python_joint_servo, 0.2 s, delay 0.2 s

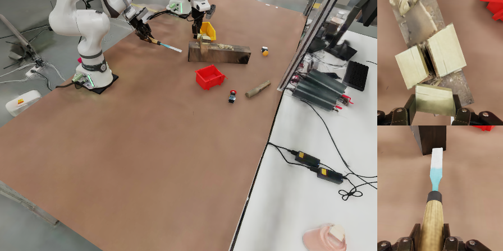R joints 124 14 -26 -144 -62 137 145, 68 -85 77, 68 10 -73, 15 -99 0, 33. L joints -25 29 -35 -106 24 128 -79, 367 -3 165, 6 0 -100, 13 -99 1, 49. Camera 848 -1162 870, -23 56 -80, 89 45 6
right.servo_j([2.167, 0.237, -0.451, -2.518, -1.084, 2.384, 2.533])
right.gripper.move(0.033)
left.servo_j([-0.441, 0.500, -0.611, -1.846, 0.424, 2.235, -1.386])
left.gripper.move(0.049)

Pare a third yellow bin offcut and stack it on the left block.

right.servo_j([2.170, 0.432, -0.423, -2.423, -1.050, 2.408, 2.622])
right.gripper.move(0.000)
left.servo_j([-0.373, 0.465, -0.665, -1.906, 0.424, 2.266, -1.134])
left.gripper.move(0.009)
